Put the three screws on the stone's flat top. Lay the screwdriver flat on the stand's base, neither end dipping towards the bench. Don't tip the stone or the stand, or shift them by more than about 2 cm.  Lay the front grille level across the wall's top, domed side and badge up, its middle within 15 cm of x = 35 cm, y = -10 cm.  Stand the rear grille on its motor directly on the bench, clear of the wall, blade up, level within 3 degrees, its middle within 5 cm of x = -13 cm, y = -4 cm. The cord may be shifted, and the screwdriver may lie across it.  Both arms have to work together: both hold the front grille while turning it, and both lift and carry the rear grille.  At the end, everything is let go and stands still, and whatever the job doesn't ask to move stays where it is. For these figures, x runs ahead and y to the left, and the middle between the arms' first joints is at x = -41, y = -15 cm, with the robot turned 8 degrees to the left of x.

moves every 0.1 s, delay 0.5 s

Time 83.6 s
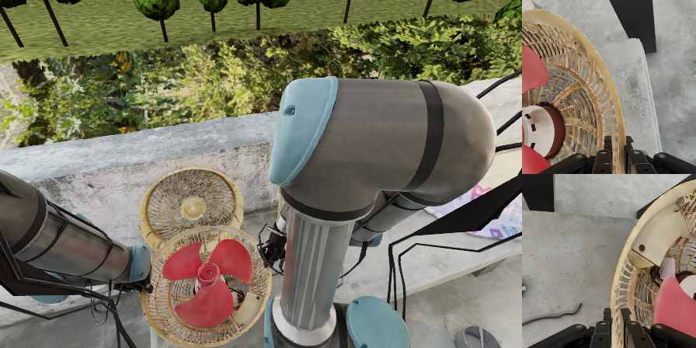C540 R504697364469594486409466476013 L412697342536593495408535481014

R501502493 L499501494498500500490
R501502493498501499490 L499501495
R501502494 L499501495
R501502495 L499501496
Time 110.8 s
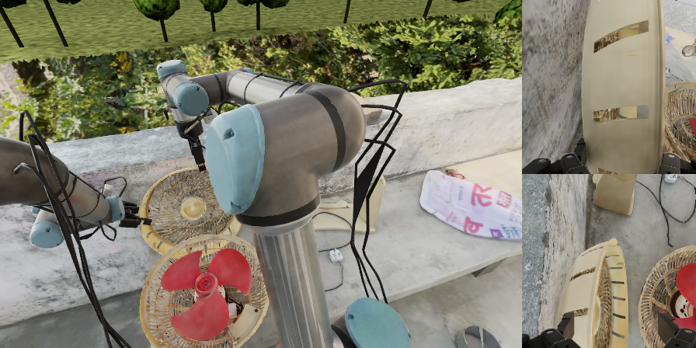C540 R448636421510599498534494406088 L397684405578556528546478414065

L503497492504500502490
L502498493504500501490
L502498494503500501490
L502498494503500501490
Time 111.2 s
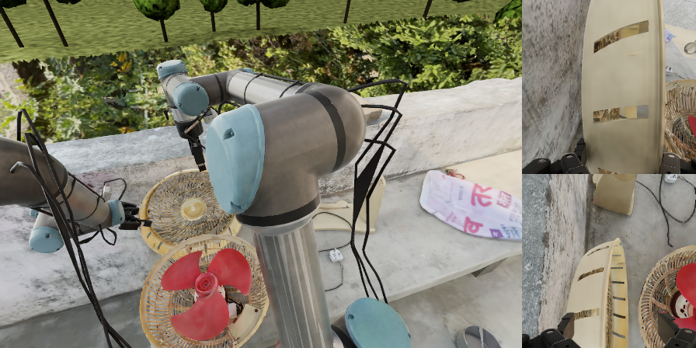C540 R448636421510599498534494406088 L398684403577556530547482413065

L502498495
L501498495503501501490
L501498495
L501498496
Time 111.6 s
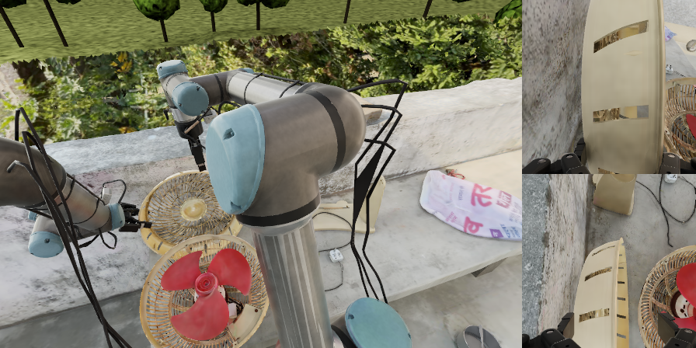C540 R448636421510599498534494406088 L399683401577556532547486413065

L501499496
L501498496502500501490
L501498496
L501498496503500501490
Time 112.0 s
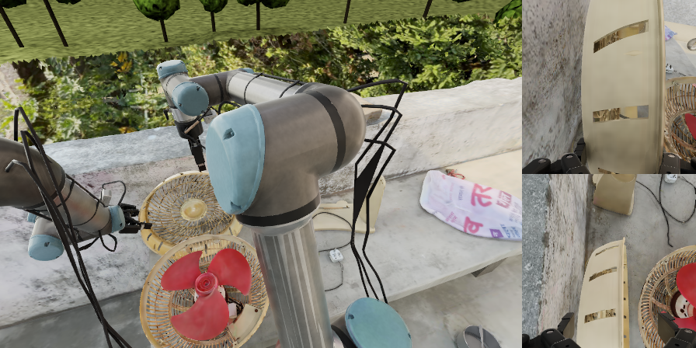C540 R448636421510599498534494406088 L399683400576556533547488413065

L501498496
L501498496
L501498496502500501490
L501499497
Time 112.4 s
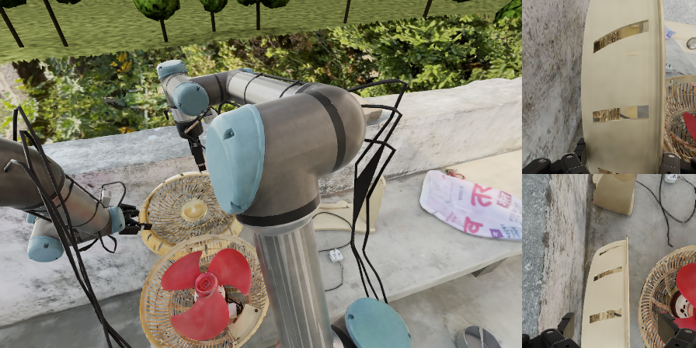C540 R448636421510599498534494406088 L400683399576555533547489412065

L500499498
hold
hold
hold
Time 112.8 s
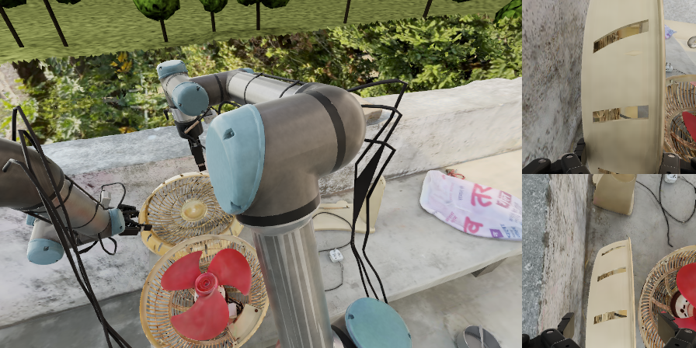C540 R448636421510599498534494406088 L400682399576555534547491412065

hold
R500503500
R499506500500499500500
R498511499501498500500
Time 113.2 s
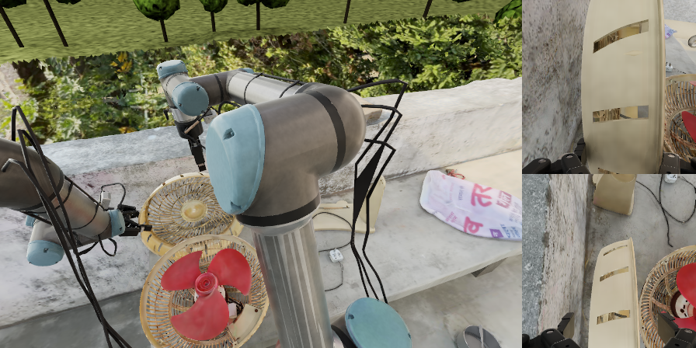C540 R448636421510599498534494406088 L400682398576555535547492412065

R497516499
R497515499
R497517499501498500500
R497517499
R498516499501498500500
R499516499
R499516499
